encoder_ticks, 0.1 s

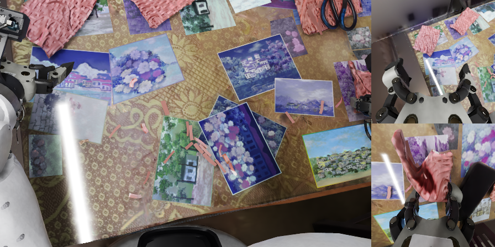R joints -81 -80 106 -100 -86 -15 75, 420 -398 21, 44 -12 -89, 0 -99 14, 64. L joints 84 -84 -117 -117 62 -33 -70, 450 351 188, 76 -20 -61, -25 -97 1, 121. Camera 160 210 864, 23 -17 -96, -5 -98 17
1125,1141,3253,909,1066,1882,2896,64,3004,1089,720,718,2749,1675,1246,121

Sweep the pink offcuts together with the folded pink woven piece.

1101,1116,3227,874,1050,1897,2900,57,3004,1089,720,718,2749,1675,1246,121
